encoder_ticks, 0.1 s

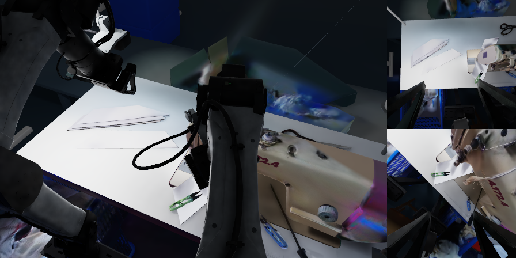R joints 17 69 77 -85 -3 -32, 201 -89 240, 21 11 -97, 76 -65 9, 77. L joints 12 77 99 -84 5 11, 278 204 324, 48 1 -88, 0 -100 -1, 98. Camera -126 -177 701, 65 29 -71, 41 -91 0
2247,2829,2929,1077,2019,1678,77,2190,2927,3174,1096,2109,2175,98

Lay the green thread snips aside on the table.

2326,2858,2884,1113,2032,1604,72,2190,2927,3174,1096,2109,2175,98
